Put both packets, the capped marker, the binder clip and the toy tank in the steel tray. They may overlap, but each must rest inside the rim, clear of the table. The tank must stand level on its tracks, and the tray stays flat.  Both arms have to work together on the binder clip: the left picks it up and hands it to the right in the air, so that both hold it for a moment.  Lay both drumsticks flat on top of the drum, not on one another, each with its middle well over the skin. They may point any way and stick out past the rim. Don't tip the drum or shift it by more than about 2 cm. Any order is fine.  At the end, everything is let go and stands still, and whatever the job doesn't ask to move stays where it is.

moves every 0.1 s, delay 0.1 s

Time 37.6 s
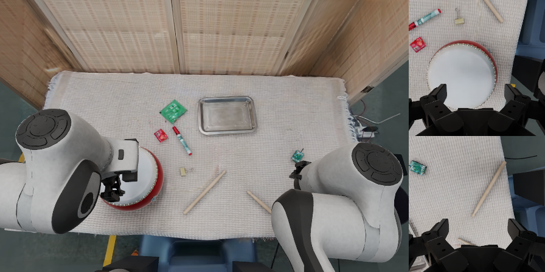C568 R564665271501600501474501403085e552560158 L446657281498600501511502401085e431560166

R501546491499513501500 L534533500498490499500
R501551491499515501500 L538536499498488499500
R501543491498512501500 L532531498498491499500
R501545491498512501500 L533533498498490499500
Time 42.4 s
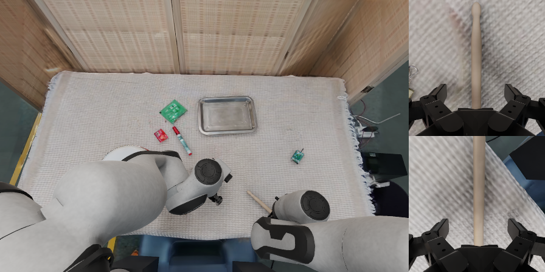C568 R567721261500600501432500427085e560558219 L503720281500600500571500430085e449567239

L502506500
L502505500
L502505500
L501504500
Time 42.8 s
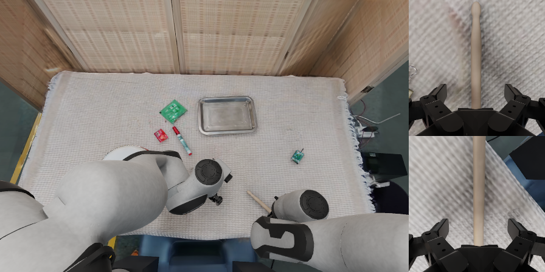C568 R566721262500600500432500427085e560559220 L503721281500600500571500430085e450568239

L501502501
hold
hold
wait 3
L500501500500500500460
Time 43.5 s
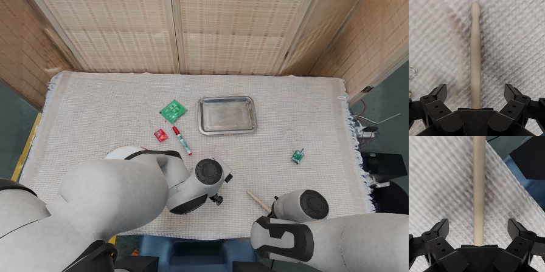C568 R566721262500600500432500427085e560559220 L503721281500600500571500430085e450568240

L500501500500500500460
L500501500500500500460
L500500500500500500460
L501500500500500500460
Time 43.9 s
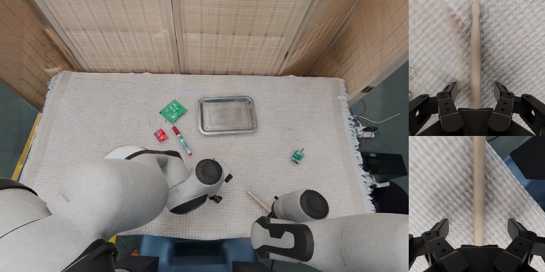C568 R566721262500600500432500427085e560559220 L503721281500600500571500430044e450568239

L501500500500500500460
L498500501499499500469
L492498504500498500484e496498499
L491498505499498500485
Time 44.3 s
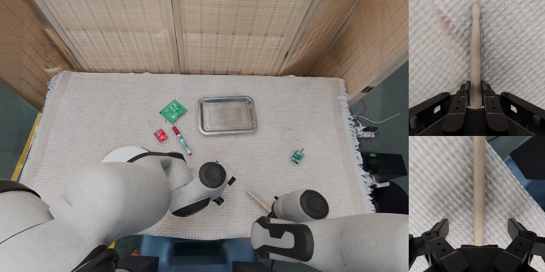C568 R566721262500600500432500427085e560559220 L506721279500600500571500429015e451568239

L491498504499498500485
L491493504499498500485
L491489504
L493476502499501500490
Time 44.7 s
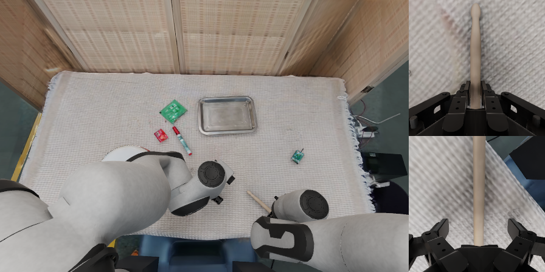C568 R566721262500600500432500427085e560559220 L504721281500600500572500430015e450567238

L495464500499503500490
L492445497500510501490
L487429496501516502490
L475420494501521502490
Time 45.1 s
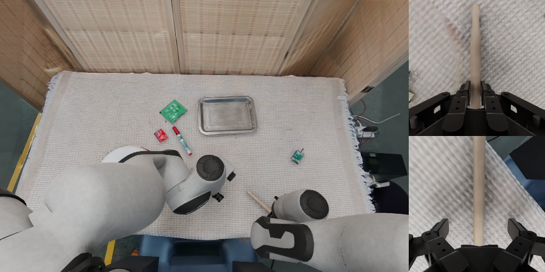C568 R566721262500600500432500427085e560559220 L507711282502600498567497426015e447564232

L463417490502524503490
L462440488503518503490
L449452483503518504490
L440460479502519503490
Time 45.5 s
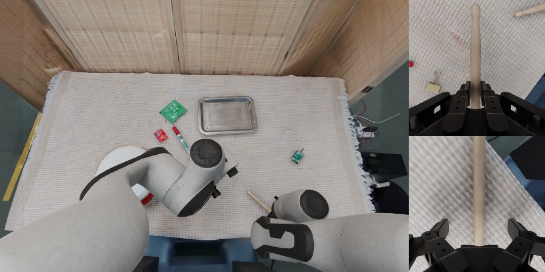C568 R566721262500600500432500427085e560559220 L501691283502600500550499413015e443556212

L434471478500520502490
L432477481501518502490
L435483481501517501490
L455489481501512500490
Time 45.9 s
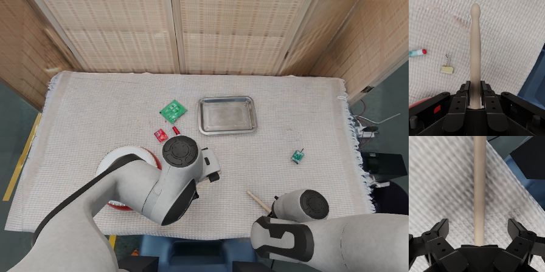C568 R566721262500600501432500427085e560559220 L484684282499600500532500405015e440554197

L458491481500512500490
L457491483500513500490
L452490484499515499490
L461491485500511499490
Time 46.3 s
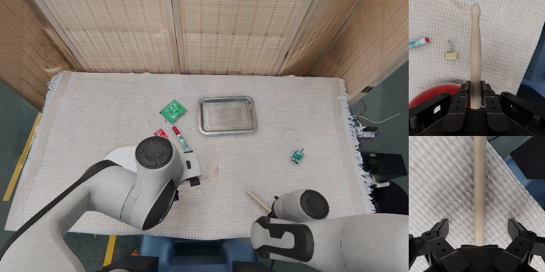C568 R566721262500600501432500427085e560559220 L473681281499600500519500402015e437554189

L459491486500512499490
L457490487500514500490
L451490489500516500490
L460492489500512501490
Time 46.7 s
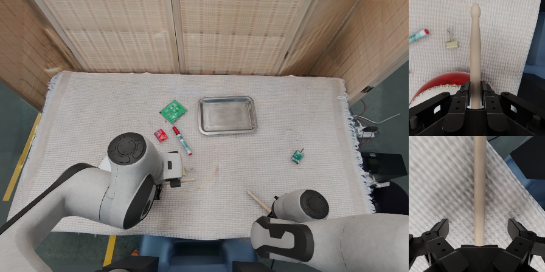C568 R566721262500600501432500427085e560559220 L462679282500600500507500400015e434554185

L458492490501513501490
L456492491501514501490
L451491493500516501490
L446492494500517501490
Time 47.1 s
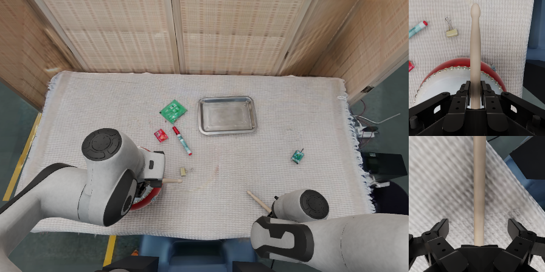C568 R566721262500600500432500427085e560559220 L451677284500600500494500400015e432555183

L447494494500517500490
L456496493500515500490
L465503491499513500490
L474508491499512500490
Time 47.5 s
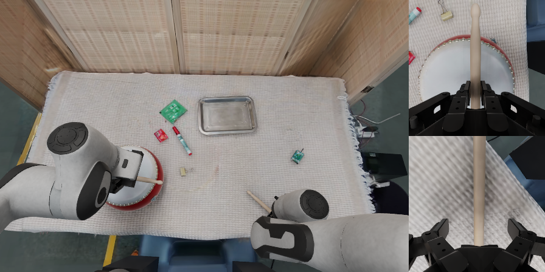C568 R566721262500600500432500427085e560559220 L437676286500600501480501402015e430555183

L480512491499511500490
L485513491499509500490
L489516492500507500490
L492517492500505500490
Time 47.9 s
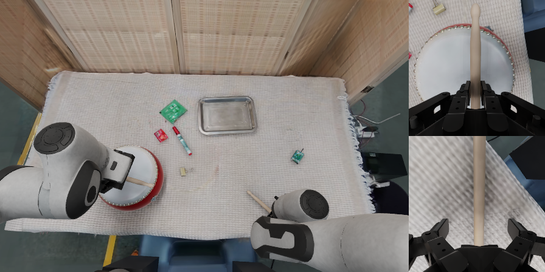C568 R566721262500600500432500427085e560559220 L433678286500600501473501404015e429554184

L493517492500504500490
L494517492499504500490
L494515492499504500490
L495514492499504500490
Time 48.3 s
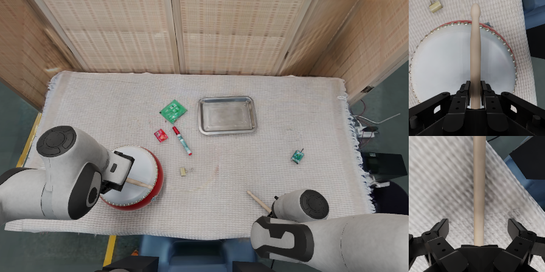C568 R566721262500600500432500427085e560559220 L432681286500600501471501404015e429554186

L495514492499503500490
L495512492
L496509492
L496507492
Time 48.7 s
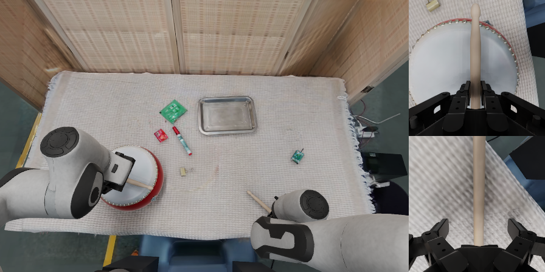C568 R566721262500600500432500427085e560559220 L432683286500600500470500405015e429554189

L496505492
L496505492
L496505492
L496505492
L496505492
L496505492
L496504493
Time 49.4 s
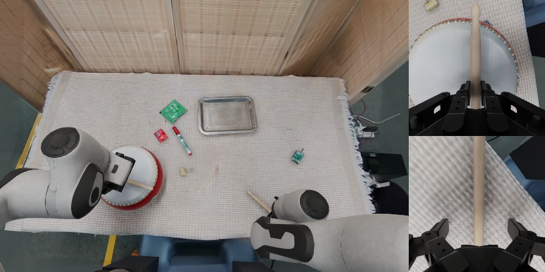C568 R566721262500600500432500427085e560559220 L431684286500600500469500405015e429554189

L498502494
L500500497
L501499498
L501498499
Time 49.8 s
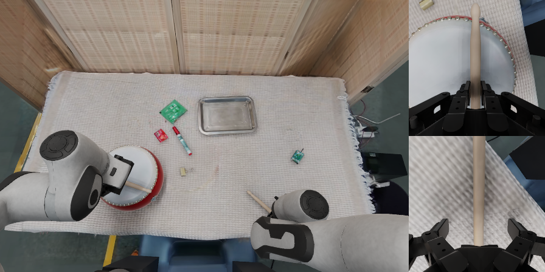C568 R566721262500600500432500427085e560559220 L430685285500600499468499405015e429554189

L501498499
L501498499
L501498499
L501498499
L501498499
L501498499
L501498499
R500500500500500500460 L502501499
R500500500500500500460 L502503499
R500500499500500500460 L502504499
R500500500500500500460 L502505499
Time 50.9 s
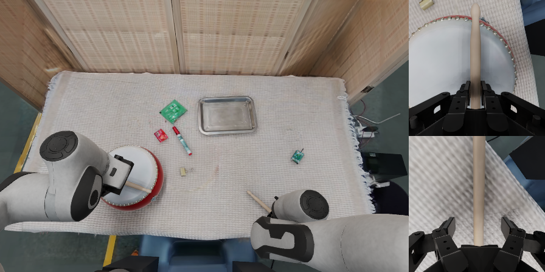C568 R566721262500600500432500427051e560559220 L430685285500600500468500405015e429554189

R500500500500500500460 L501505500
R500500500500500500460 L501504500
R500500500500500500475 L501504501
R498499498500500500485 L501503501
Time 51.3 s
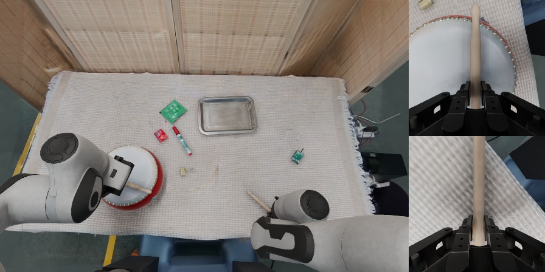C568 R566721262500600501432500427015e560558219 L430686284500600500468500405015e429554189

R498500499500500500485 L501503501500500500516
R498500499500500500485 L501503501500500500516
L501503501500500500516
L501503500499500500509
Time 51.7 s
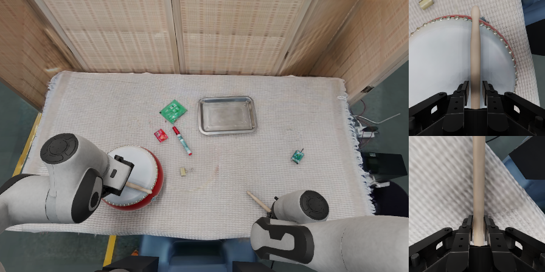C568 R566721261500600500432500427015e560558219 L430686284500600501468501405030e429554189

L501503500
L501503500
L501503500
L501503500
L501503500
L501503500
L501503500
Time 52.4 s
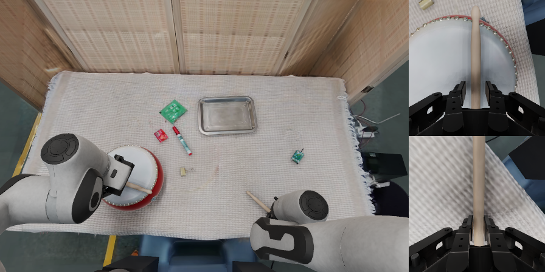C568 R566721261500600500432500427015e560558219 L430686284500600501468501405030e429554189

R500495500 L501502501
R500490500
R498477500 L500494502
R497466501497499500490 L500488502
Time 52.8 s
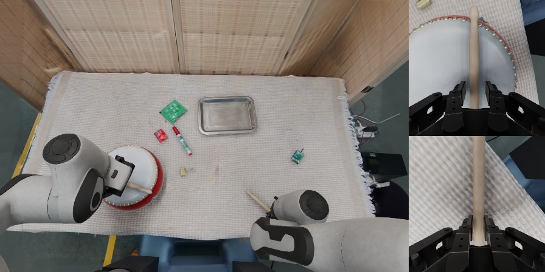C568 R565719262500600500432500427015e559557215 L430687284499600500468500405030e429554190

R498470500 L500488503
R501478501 L500488502
R501489499 L500488502
R501499495 L500489501
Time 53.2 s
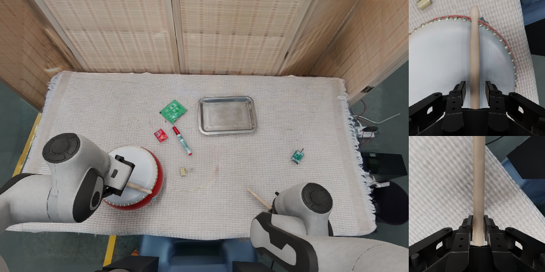C568 R565711263501600500432500426015e556554204 L430687284499600500468499405030e429554190

R500504494 L500489501
R500505495 L500489501
R500504496 L500489501
R500504497 L500489501
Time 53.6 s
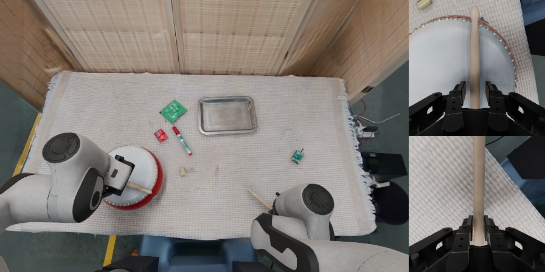C568 R565711262501600499432500427015e555554202 L430687284499600499468499405030e429554190

R501503498 L500490501
R502503498 L500492500
R502503499 L500495499
R502503499 L500499499
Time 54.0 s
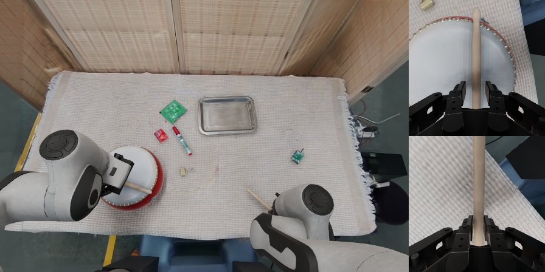C568 R565711262501600499432500427015e555554202 L430684285499600500468500405030e429554188

R502503499
R502503499 L501502499
R502503499 L501503498
R502503500 L501503498
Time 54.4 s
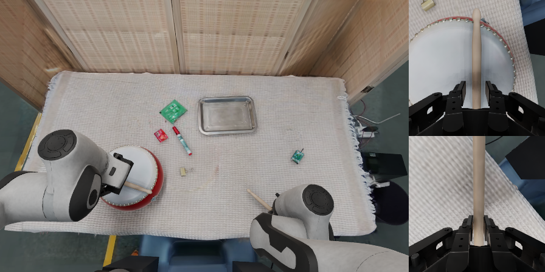C568 R565711262500600499432499426015e555554202 L430683285499600500468500405030e429554187

R502502501 L501503498
R501502501 L501502498
R501502501 L501503498
R500502501 L501502499
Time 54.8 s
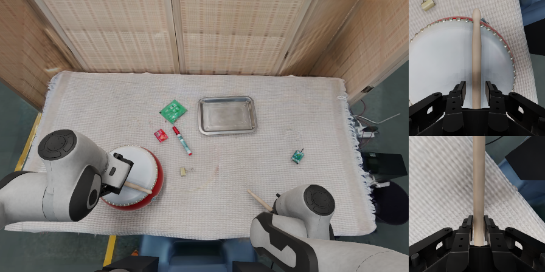C568 R565711261500600498433499426015e555554202 L430683285499600500468500405030e429554187

R501502501 L501502499
R501502501 L501502499
R501502501 L501502499
R500502501 L501502499
R500502501 L501502499
R500502501 L501502499
R500502501 L501502499
R501502501 L501502499
R501502501 L501502499
R500502502 L501502499
R500501502 L501502499
R500501503 L501502499
R500501503
R500501503
R500501503
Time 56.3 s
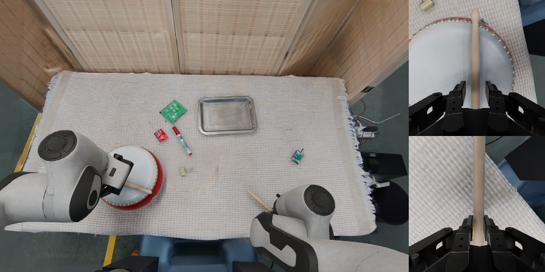C568 R565711261500600498433498426015e555554203 L430684284500600500468499405030e429554187

R500501503
R500501503
R499497506 L499500503
R498494509 L499500506502500500500
R493484517501499500490 L492486506
R488476522 L485472506501501500500
R481468527501497500490 L472466506501504500515
R476461529501497500490 L460463506501506500515
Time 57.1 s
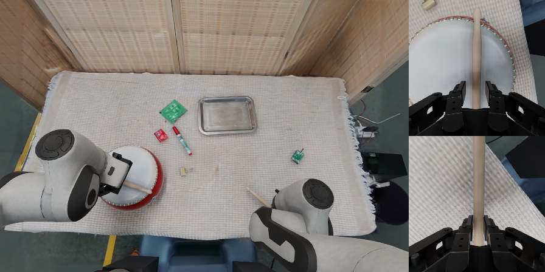C568 R563708266499600497434498425015e554554201 L429681285501600500468500405031e429554186

R472458528502496500490 L451464505501508501515
R468458525502497500490 L445474503500509502515
R465459522502497500490 L443482502500509502512
R463461520 L443488502499509503512
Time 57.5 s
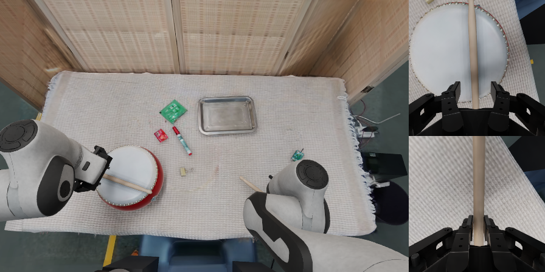C568 R555699275499600498438498421015e552554196 L416674287502600502463503407056e427555182

R472470514 L456492501499507503500
R470472512501500499490 L457494502498507503510
R467473511501499499490 L457496504498508503510
R462471512501499499490 L451497505497508503509
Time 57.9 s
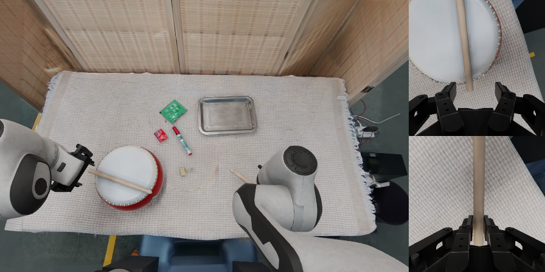C568 R547692280499600498441498419015e550553193 L406672287503600504458505410067e426555182

R469475509 L458499505497507503500
R467475508501500499490 L458500504497506504508
R465476507501500500490 L459500504496506504508
R459475507501499500490 L457500505497507504508
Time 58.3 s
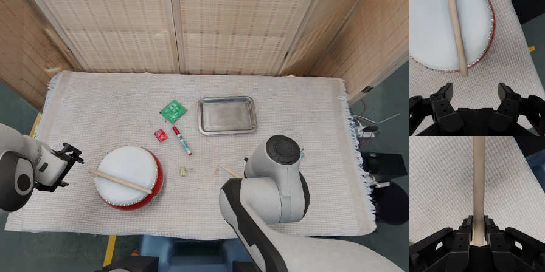C568 R537687284499600499444498417015e549554192 L397672288503600504454505412074e424555184

R467478505 L462500504497506504500
R465479504501500499490 L463500504497505504505
R463481504500500499490 L464500503497505503505
R458481504500500499490 L463500504497506503505
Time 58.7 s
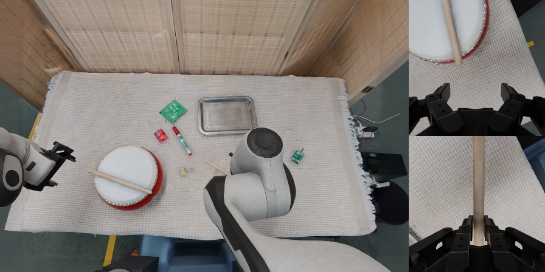C568 R526683286499600499447499415015e548554191 L391672289503600504451505413080e423554187

R466484503 L468500503497505503500
R463486504500500499490 L470500502497504503500
R461488505500500500490 L473500502497504503500
R456488505500499500490 L473500502497504503500
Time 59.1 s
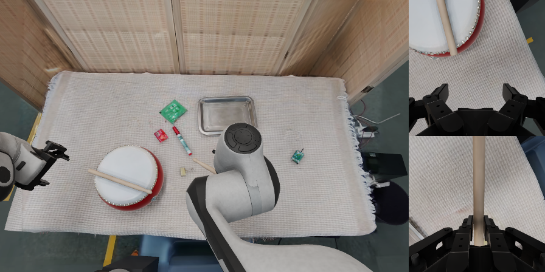C568 R515679288499600500449500414015e547554192 L386672290503600504449505414080e422554189

R465490504 L475499502497504503500
R463490504499500499490 L477499501497504503505
R462490505499500499490 L479499501497503503505
R457489507499500498490 L480499500497503503505
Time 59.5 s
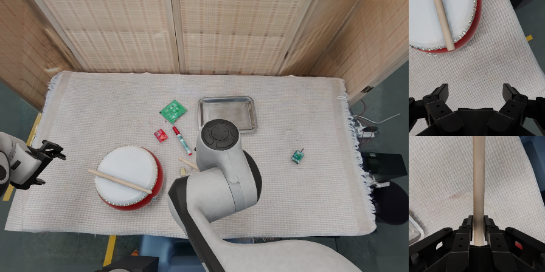C568 R503676289498600500452499412015e545554195 L383672290503600503447504415084e422554191

R467490506 L481499500497503503500
R466491507500500498490 L482499500497503503500
R466492509501499497490 L483499499497503503500
R461491510501498496490 L484499499497502503500
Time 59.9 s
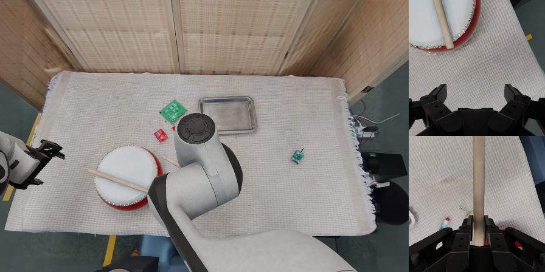C568 R491674290496600499454497411015e544554200 L382672290503600503447504415085e422554191

R470492508501499496490 L484499499497502503500
R468493509501499496490 L484499499497502503500
R467494511502499495490 L484499499497502503500
R462493512502498495490 L484499499497502503500
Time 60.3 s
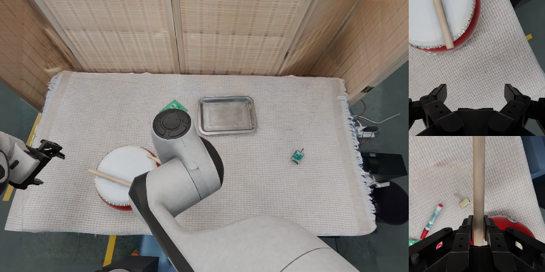C568 R479673291495600498457497410015e543556205 L382672290502600503447504415085e422554192

R470494510502499495490 L486500499497502502500
R468496511502499496490 L490500500498502502500
R466497512502499496490 L495501500
R461497513502498495490
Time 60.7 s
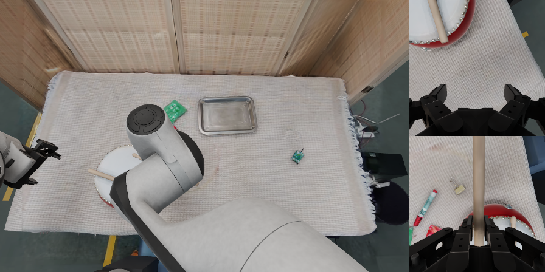C568 R468672292495600498460496409015e540557212 L378672290500600501445501416085e422554193

R470497512502499495490
R467499513503499496490
R466500515503499496490
R461501516503499495490
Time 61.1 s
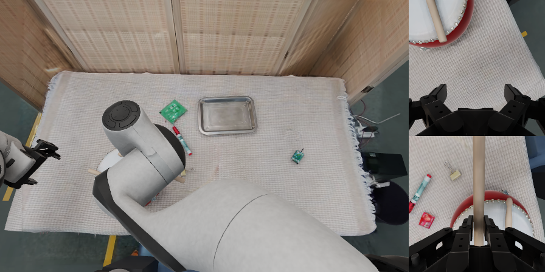C568 R456673294495600498463496407015e538561220 L378672290500600501445501416085e422554194

R470500513503499495490
R467504514503499495490
R467507515504499495490
R469507516504499495490
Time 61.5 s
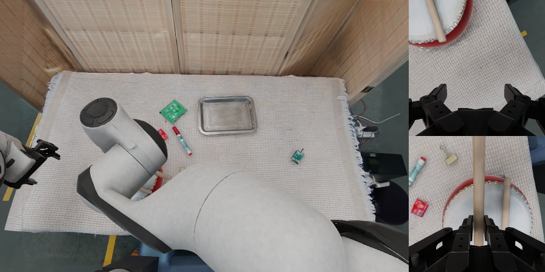C568 R445675295495600497466495406015e534565228 L378672290500600501445501417085e422554194

R473512515504499496490
R479515515505500496490
R486515515505500495490
R490511514506501495490
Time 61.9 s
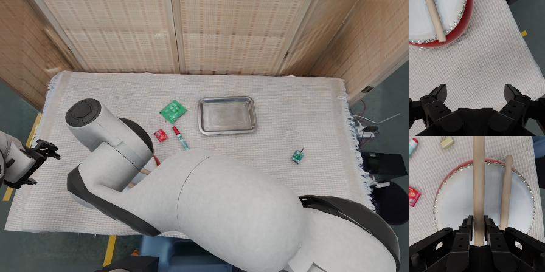C568 R437680296496600495469494405015e530570234 L378672290500600501445501417085e422554194

R494509513506501496490
R496506512506501496490
R498505512507501496490
R499504512507501496490
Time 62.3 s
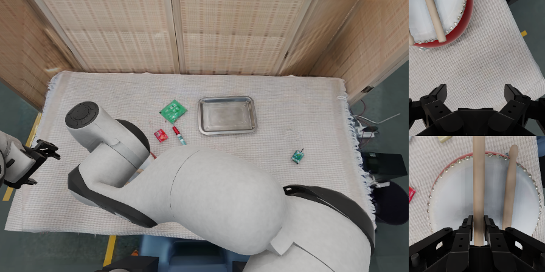C568 R436684296496600494469493405015e528573237 L378672290500600501445501417085e422554194

R499504512507501497490
R499504512507501497490
R499504512507502497490
R500502512507502497490
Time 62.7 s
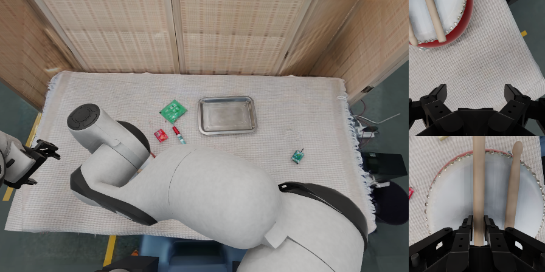C568 R435687297496600494470493405015e527574238 L378672290500600501445501417085e422554194

R500499511507502497490
R500497511507501496490
R500495511507501496490
R500495511507501496490
